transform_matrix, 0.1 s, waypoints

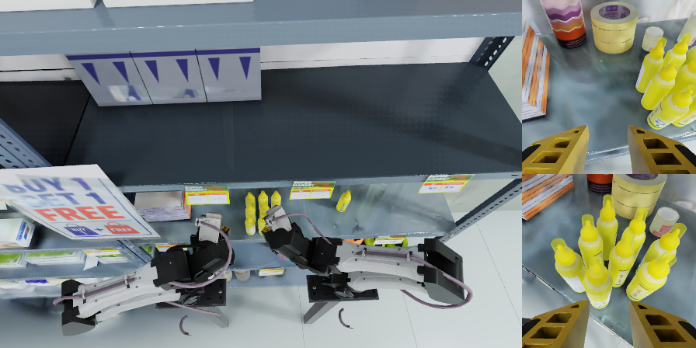R 167 -24 110, 72 40 -56, 52 -85 6, 31. L 159 143 128, 85 -16 -51, -18 -98 1, 31. Camera -183 16 984, 52 -1 -85, -4 -100 -1
right matrix: 0.453 0.519 0.724 0.167 0.337 -0.852 0.400 -0.024 0.825 0.063 -0.561 0.110; gripper: 0.031
left matrix: 0.498 -0.185 0.848 0.159 -0.089 -0.983 -0.162 0.143 0.863 0.006 -0.505 0.128; gripper: 0.031

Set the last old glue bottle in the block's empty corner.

right matrix: 0.513 0.434 0.741 0.171 0.242 -0.901 0.361 -0.074 0.824 -0.006 -0.567 0.129
left matrix: 0.496 -0.178 0.850 0.159 -0.083 -0.984 -0.157 0.143 0.865 0.008 -0.502 0.129
